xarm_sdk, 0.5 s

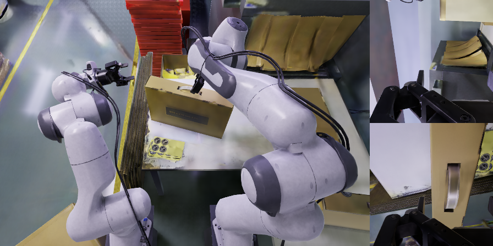R 514 -56 355, 9 30 -95, -95 31 1, 87. L 671 248 271, 14 -98 17, 0 -17 -98, 87. Camera -101 16 1100, 50 -3 -87, -2 -100 2
right.set_servo_cartesian([513.9, -56.4, 355.3, 179.7, 18.6, -108.0])
right.set_gripper_position(848)
left.set_servo_cartesian([670.5, 248.1, 271.1, -80.1, -1.4, -172.3])
left.set_gripper_position(848)

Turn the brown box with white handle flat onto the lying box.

right.set_servo_cartesian([516.4, -51.6, 346.6, 179.6, 20.2, -107.7])
right.set_gripper_position(849)
left.set_servo_cartesian([669.5, 247.5, 273.8, -80.2, -1.4, -172.2])
